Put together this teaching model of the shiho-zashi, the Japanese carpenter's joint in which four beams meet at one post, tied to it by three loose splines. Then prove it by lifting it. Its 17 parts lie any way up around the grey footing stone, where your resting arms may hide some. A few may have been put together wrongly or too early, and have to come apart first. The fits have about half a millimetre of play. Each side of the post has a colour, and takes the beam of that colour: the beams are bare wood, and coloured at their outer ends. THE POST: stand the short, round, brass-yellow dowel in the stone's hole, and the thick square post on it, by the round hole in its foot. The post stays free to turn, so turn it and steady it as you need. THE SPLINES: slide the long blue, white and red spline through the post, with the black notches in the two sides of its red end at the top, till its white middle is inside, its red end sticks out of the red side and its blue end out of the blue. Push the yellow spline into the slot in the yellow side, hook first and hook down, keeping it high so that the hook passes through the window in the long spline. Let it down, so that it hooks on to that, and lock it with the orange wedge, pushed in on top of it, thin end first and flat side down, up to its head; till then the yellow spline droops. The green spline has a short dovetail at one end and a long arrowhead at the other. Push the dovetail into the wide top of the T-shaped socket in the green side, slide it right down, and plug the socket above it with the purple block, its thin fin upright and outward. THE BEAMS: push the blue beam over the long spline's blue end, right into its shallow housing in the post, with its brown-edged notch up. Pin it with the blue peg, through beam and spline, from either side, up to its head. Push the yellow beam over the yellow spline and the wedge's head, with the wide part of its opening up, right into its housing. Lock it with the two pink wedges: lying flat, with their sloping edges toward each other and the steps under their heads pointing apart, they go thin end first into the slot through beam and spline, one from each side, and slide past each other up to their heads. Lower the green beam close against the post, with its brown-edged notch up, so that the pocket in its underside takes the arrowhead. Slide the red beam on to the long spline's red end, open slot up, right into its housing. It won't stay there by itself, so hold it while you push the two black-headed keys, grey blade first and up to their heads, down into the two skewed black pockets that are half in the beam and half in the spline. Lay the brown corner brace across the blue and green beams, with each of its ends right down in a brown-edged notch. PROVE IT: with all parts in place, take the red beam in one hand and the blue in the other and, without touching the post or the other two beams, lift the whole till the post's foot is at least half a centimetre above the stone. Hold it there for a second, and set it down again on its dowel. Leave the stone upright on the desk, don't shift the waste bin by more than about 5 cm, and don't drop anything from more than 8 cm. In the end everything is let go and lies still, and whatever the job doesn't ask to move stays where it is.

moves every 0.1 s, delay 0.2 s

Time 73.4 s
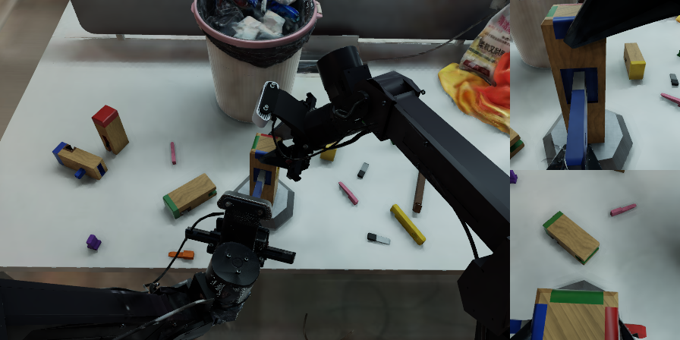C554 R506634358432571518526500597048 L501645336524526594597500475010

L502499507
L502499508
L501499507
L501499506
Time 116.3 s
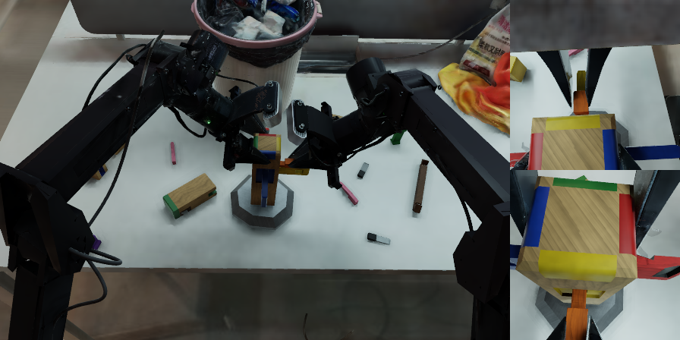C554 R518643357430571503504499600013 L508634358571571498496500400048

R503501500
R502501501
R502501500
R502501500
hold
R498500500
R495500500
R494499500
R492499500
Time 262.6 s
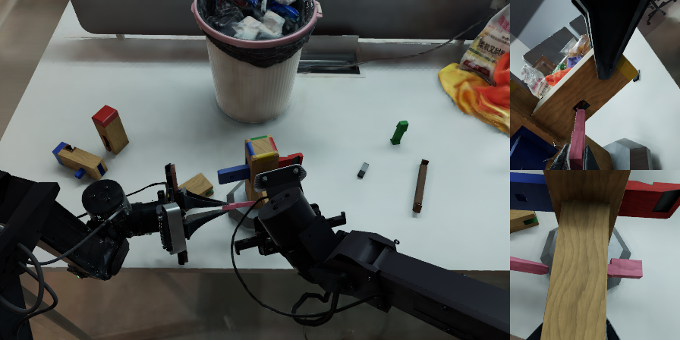C554 R511646332481569570597500526032 L490647337599497515512575435007

L501502499539497509494
L502502498521495505494
L502503498510494503494
L502502498507494502494
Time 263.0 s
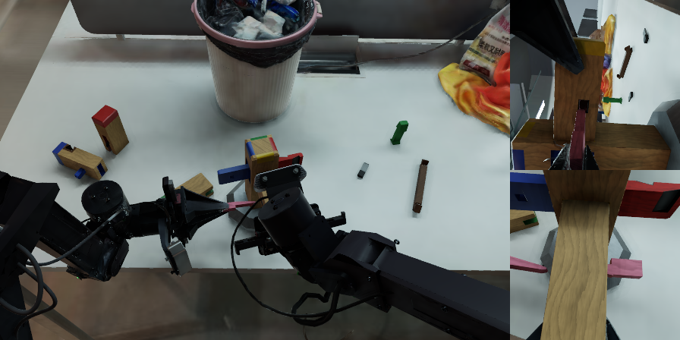C554 R511646332481569570597500526032 L490647336599498516504600491007

L501501499506494502494
L501501499506494502494
L501501500504496502494
L501501501502498501494
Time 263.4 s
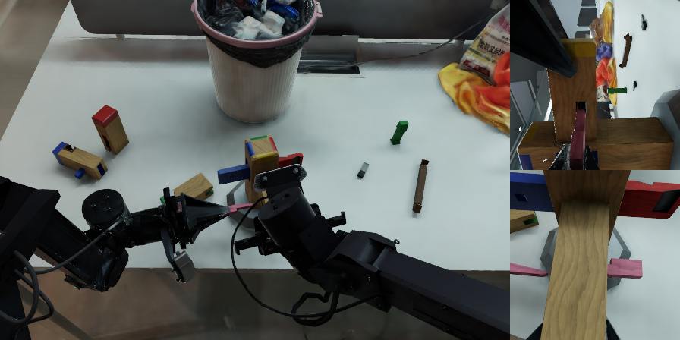C554 R511646332481569570597500526032 L490648335597499522501600501007

L501502502
L501503501
L501503501
L501503501
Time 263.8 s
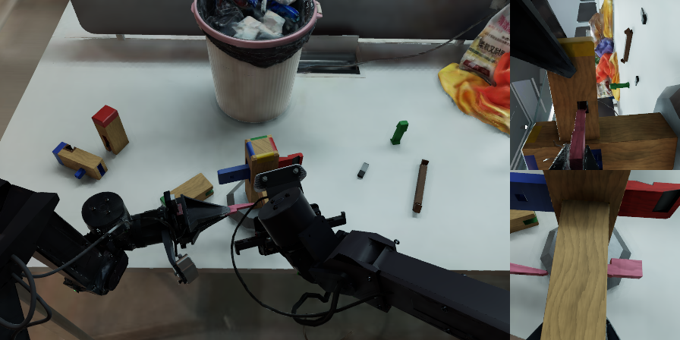C554 R511646332481569570597500526032 L490647335597498524500600505007

L500503501
hold
hold
hold
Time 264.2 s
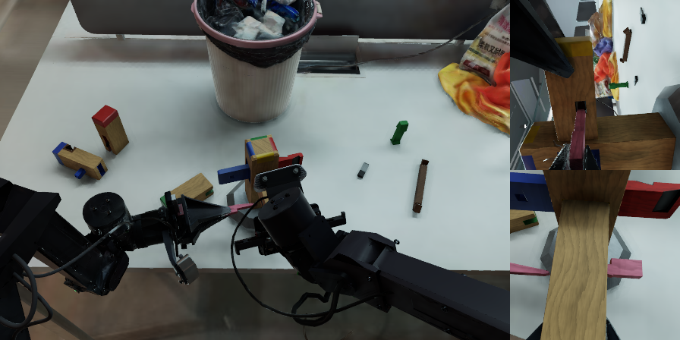C554 R511646332481569570597500526032 L491648335597499525500600504007

hold
R500499500 L500499500
R500499501499499500490 L501499500498500500494
L502498500
R499499500498499500490 L502497500498499500494
R499499501 L502496500497499500494
R500498501498499500490 L502496500497499500494
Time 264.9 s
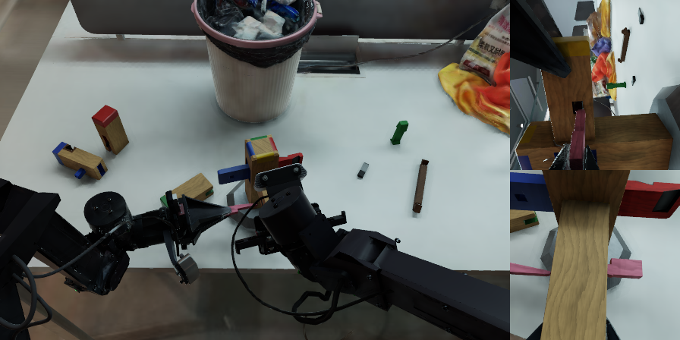C554 R511646332481570569597501526032 L491648335597500525500600502007

L501498500
hold
hold
hold
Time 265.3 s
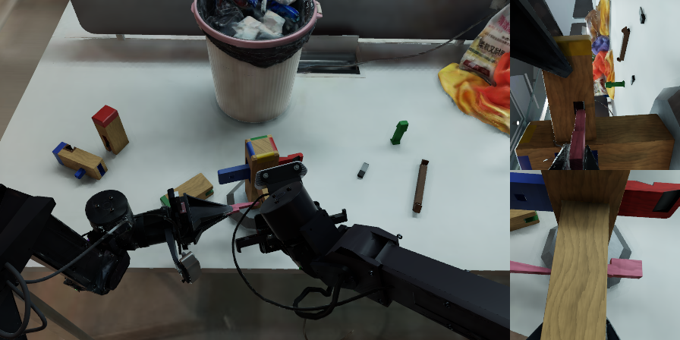C554 R511646332481571567596501526032 L491648336597501526499600500007

hold
hold
hold
hold
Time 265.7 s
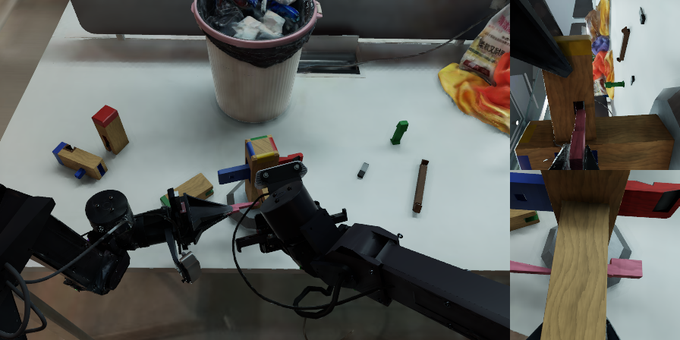C554 R511646332481571567596501527032 L491647336597501526499600500007

hold
R499500501
R499500502 L501500500
R499500502 L501499500
R499500502 L501499500500501500494
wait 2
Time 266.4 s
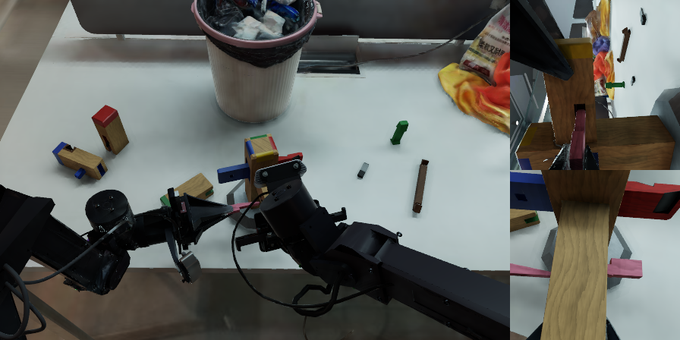C554 R511646332480571567596501527032 L492647336597501526499600500007

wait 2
L502499501
L503498502500501499494
L504499502
L505500501
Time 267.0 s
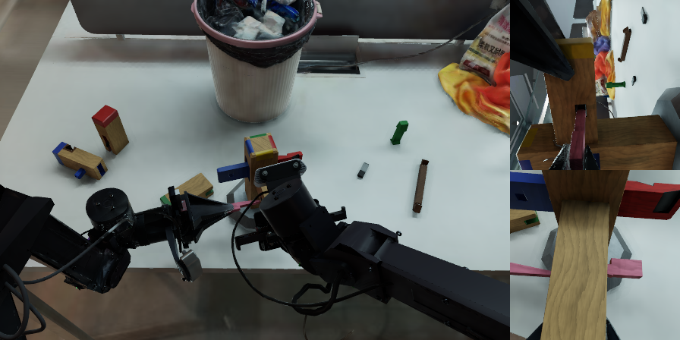C554 R511646332480571567596501527032 L492647336597500526500600500007

L506500500
L506500501
L504500501
L502500501
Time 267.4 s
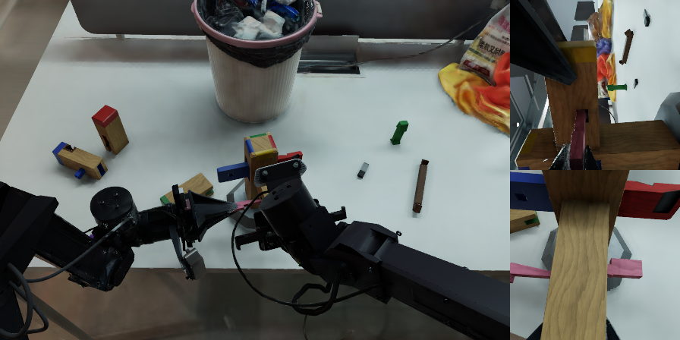C554 R511646332480571567596501527032 L494646336597500525500600499007

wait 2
L501500501
L502500501499500500494
L503499501
R500500499499500499490 L503499501
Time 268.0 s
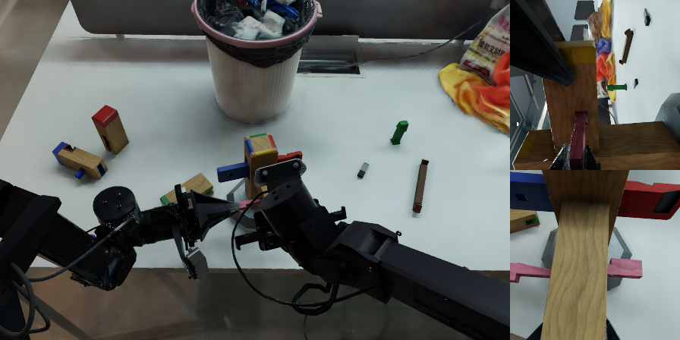C554 R511646333480571567596501527032 L494647337597500525500600499007

R500499499 L503499501
L503500501
R500499499498500500490 L504500501
L505500501
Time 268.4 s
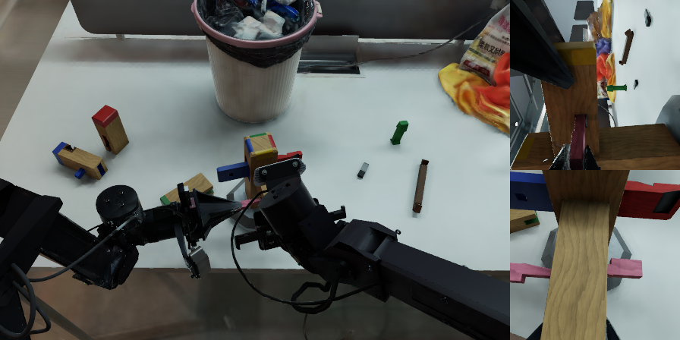C554 R511645333481572567596501527032 L495647337597500525500600499007

L505500501
R500500498498499499490 L505500501
L503500500
hold
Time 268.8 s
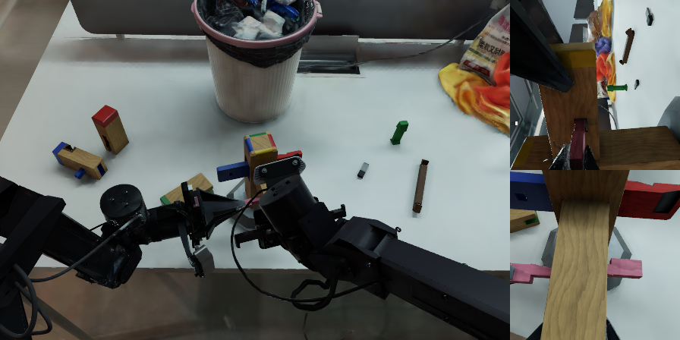C554 R511645333481572566596501527032 L497646338597500526500600499007

hold
hold
L503501500
R501501499500500500490 L504501500
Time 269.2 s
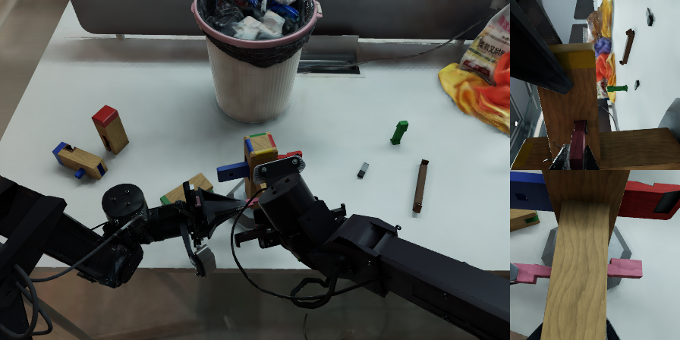C554 R511645333481573566596501527032 L497646338597500525500600499007

R501502499 L506501500501500500494
R501502499501500500490 L506501500
R500502498 L506501500502500500494
R500502498501500501490 L506501499
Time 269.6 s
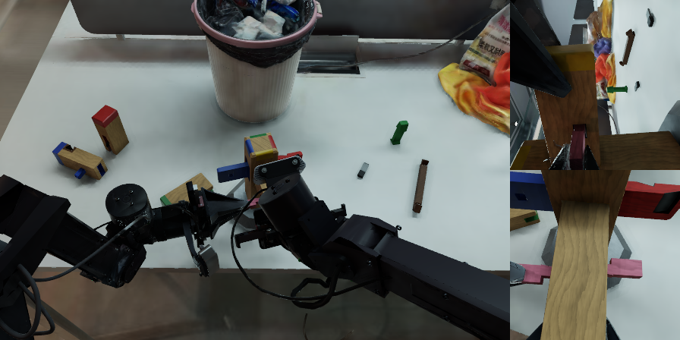C554 R511645333481573566596501527032 L499647338597500525500600499007

R500502498 L505501500
R500501499501500501490 L505500500
R500501499 L504500501
R500501499502500500490 L504500501
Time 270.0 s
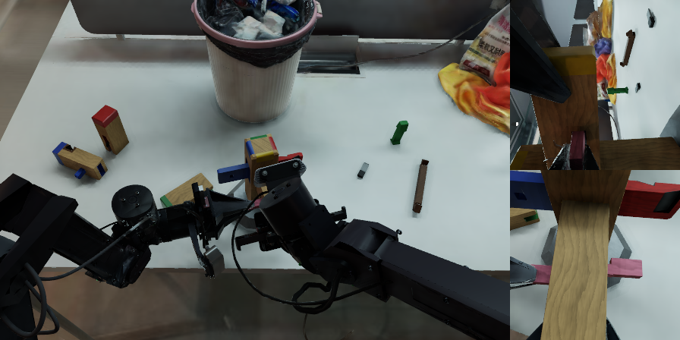C554 R511646332481572566596501527032 L501647338597500526500600499007

L503500501
hold
hold
hold
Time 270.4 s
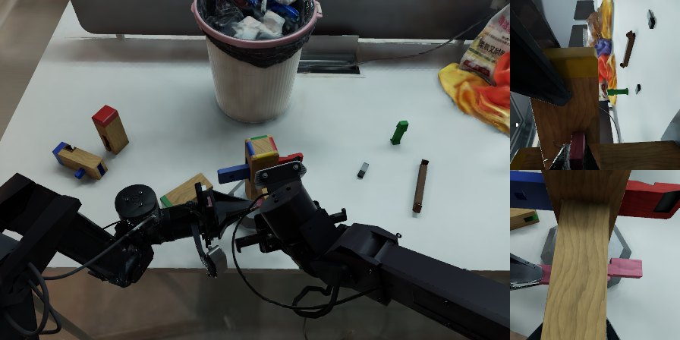C554 R511646332481571567596501527032 L502647338597500525500600499007

hold
hold
R500500500500500500528
R499500500500500500528
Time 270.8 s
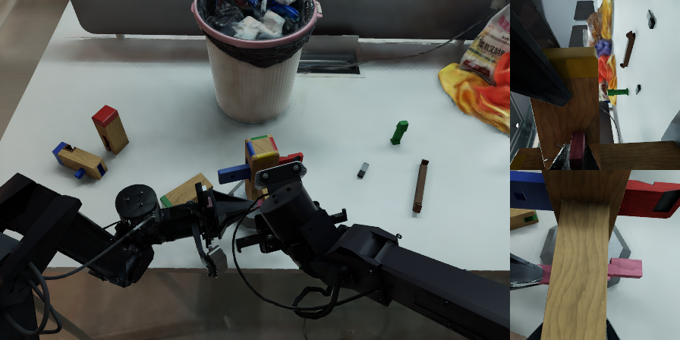C554 R511646332481571568596500527032 L502647338597500525500600500007

R500499501500500500520
R502499502
R503499502
R502499502
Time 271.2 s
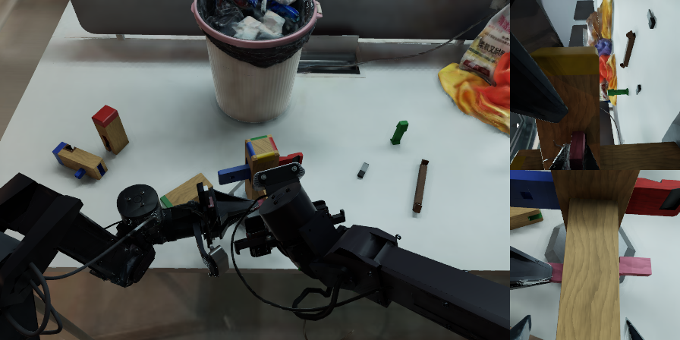C554 R510646331480572567596501528058 L502647338597500525500600500007

R502499502
R501499501
hold
R503488493
R505475486
R507472488501493501500
R509478495501487502500
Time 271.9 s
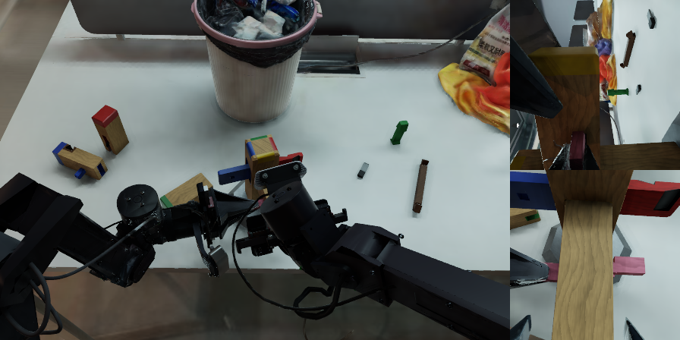C554 R511644330480572567596500528058 L502647338597500525500600500007

R508489501500481502500
R505492503500478502500
R503492504502477503460
R502491504503476503460
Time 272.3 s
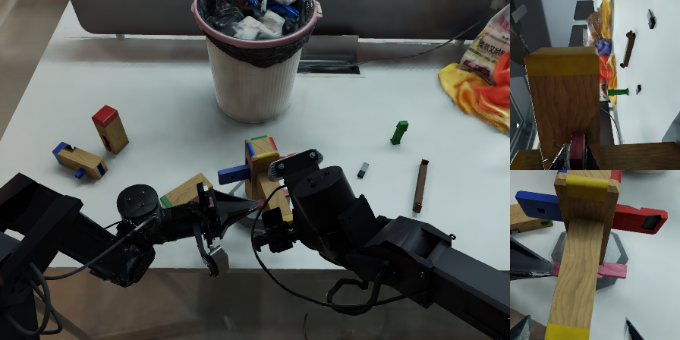C554 R515636330469570564591503541058 L502647338597500525500600500007

R501492504503476503461
R500493504503476504481
R500492505503476504495
R500494505503476504500
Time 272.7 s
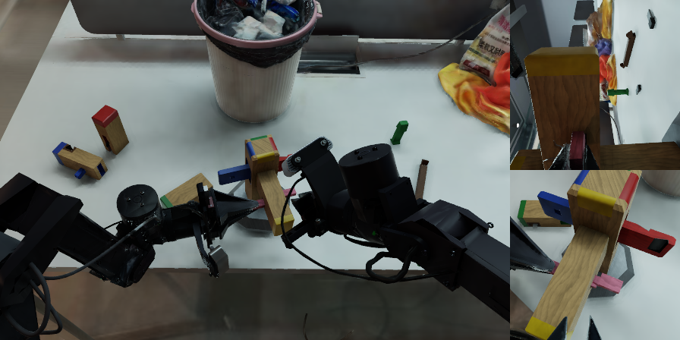C554 R518634332452568555578505563008 L502647338597500525500600500007

R500498504503476504500
R501501503502476504500
R501503504502476504500
R501503504502476504500
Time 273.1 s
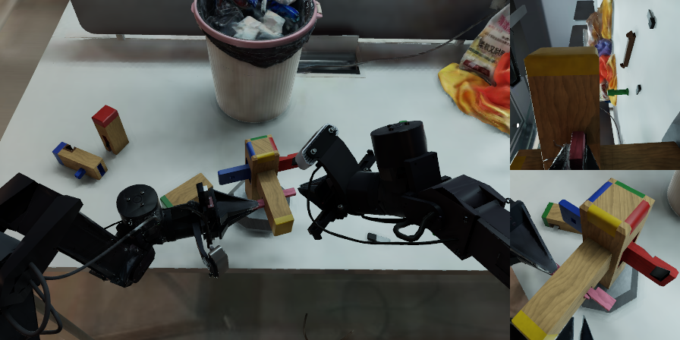C554 R520632336436564543559505581004 L502647338597500525500600500007

R501506503502476505500
R502508502502476505500
R503511502501476505500
R503512502501476505500
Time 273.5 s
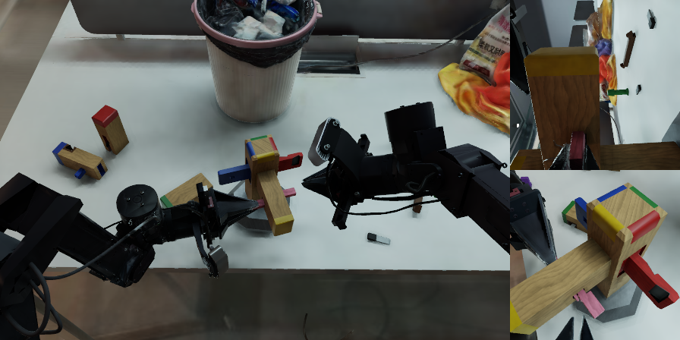C554 R522634340425561526536504593004 L502647338597500525500600500007

R503515502501476506500
R503516502501476507500
R503515502501477507500
R502513500501479507500
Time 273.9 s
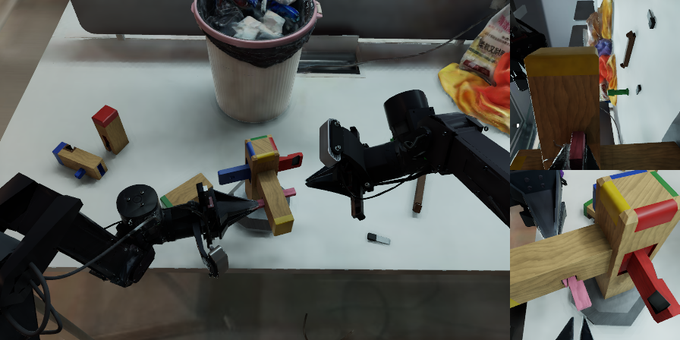C554 R525641345419558506509503600004 L502647338597500525500600500007

R500506497500485506500
R500504496499487506500
R500502498499488506500
R500503497498490506500
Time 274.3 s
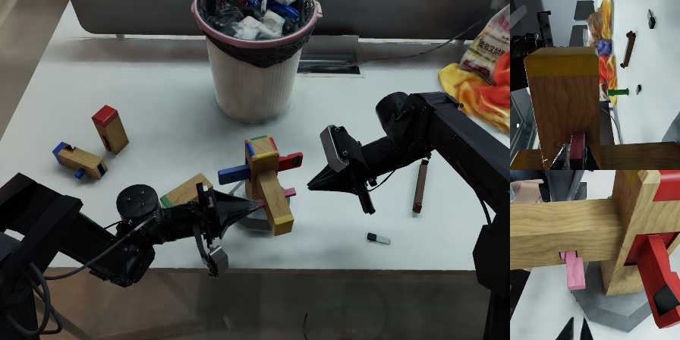C554 R527647347418555488486500599004 L502647338597500525500600500007

R496500494497494505500
R492496493497498504500
R489494493497499504500
R488495494498499504500
